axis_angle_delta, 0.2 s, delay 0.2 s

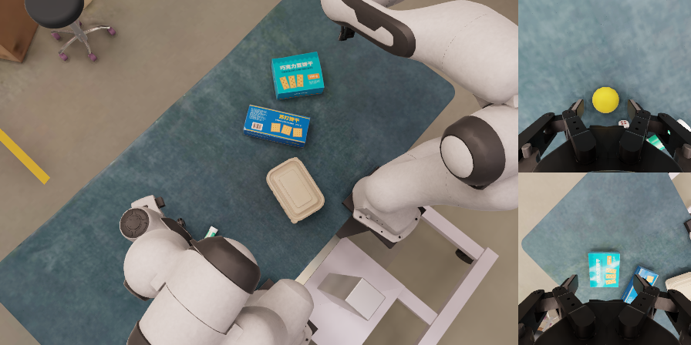R 408 -438 316, 0 0 -100, -81 58 0, 85. L 379 292 28, 0 0 -100, -39 -92 0, 68. Camera 119 156 1233, 16 -16 -97, -71 -71 0

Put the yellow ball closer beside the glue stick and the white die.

right rotation: 0.36 -0.52 0.77 0.1
left position: 0.2 -0.1 -0.5; rotation: 0.28 0.96 -0.03 0.6; gripper: 6.8
